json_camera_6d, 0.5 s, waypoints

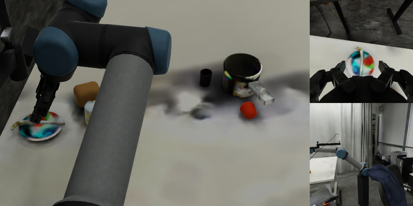R -253 5 1015, -46 67 58, -5 -67 74, 85. Camera 1561, 0 -74 -67
{"arm": {"position": [-0.253, 0.005, 1.015], "rotation": [-0.889, -0.310, -0.337, -0.046, -0.671, 0.740], "gripper": 0.085}}

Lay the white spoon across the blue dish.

{"arm": {"position": [-0.164, -0.013, 0.967], "rotation": [-0.803, -0.591, 0.078, 0.486, -0.573, 0.659], "gripper": 0.085}}
